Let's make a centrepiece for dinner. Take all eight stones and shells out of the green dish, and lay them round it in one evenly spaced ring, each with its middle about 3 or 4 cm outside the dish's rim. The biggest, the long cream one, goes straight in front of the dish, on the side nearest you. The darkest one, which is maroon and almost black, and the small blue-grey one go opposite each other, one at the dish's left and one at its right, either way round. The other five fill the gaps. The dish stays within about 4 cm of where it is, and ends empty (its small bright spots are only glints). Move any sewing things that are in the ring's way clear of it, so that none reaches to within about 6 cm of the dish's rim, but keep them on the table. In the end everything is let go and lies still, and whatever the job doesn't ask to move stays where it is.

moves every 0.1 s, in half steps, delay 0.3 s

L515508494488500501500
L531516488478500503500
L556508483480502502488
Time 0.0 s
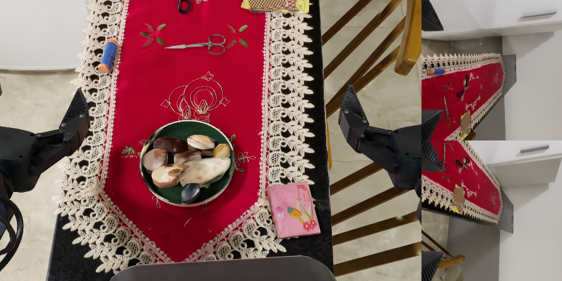C561 R555673368485526595599502515103e568702244 L446674369517527595598500482104e430703247

L543498491478500504488
L540522483457498509490e362430627
L553530472437496511487e286366655
L567548452415494516491e234272688
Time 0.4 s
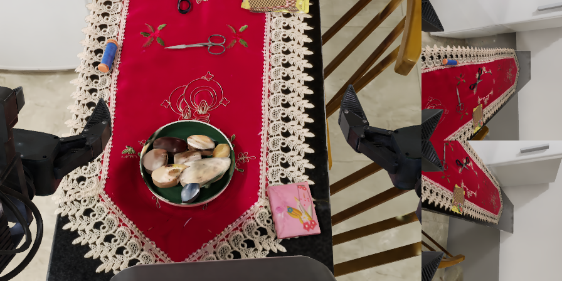C561 R555673368485526595599502515103e568702244 L454678367518538591598499481099e430702257

L561586433390488523486e247198716
L525638421365478538489e306160724
L473676427353462555485e385156705
L437680443357452567489e462188677
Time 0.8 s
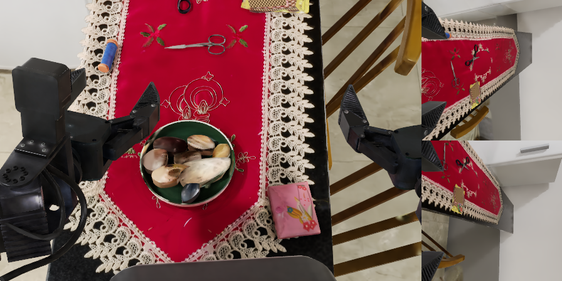C561 R555673368485526595599502515103e568702244 L477671366531541586595495469085e414692272

L427656460369450569486e521232649
L439620475387454567490e567282625
L461572494416464554489e588338597
L499530508450480536493e590398566
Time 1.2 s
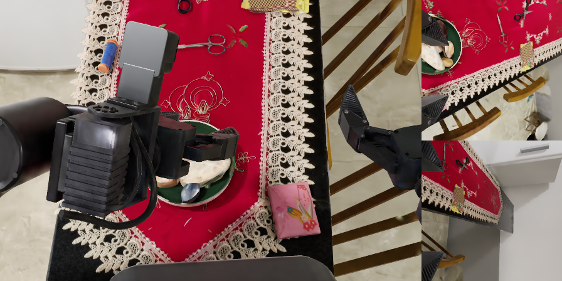C561 R555673368485526595599502515103e568702244 L497686353532580550592485464069e402661300

L520504514480494514494
L524504497489500505500
L510504499494500503500e519480508
L506502499e509480505
